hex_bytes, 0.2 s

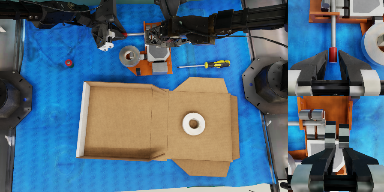R 75 717 345, -2 95 31, 100 -1 7, 10. L -77 741 382, 71 70 4, 7 -1 -100, 13. Camera 771, 0 98 21, 100 0 0

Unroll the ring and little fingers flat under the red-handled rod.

8437FE81A800800800DB0800800800800800800FFF
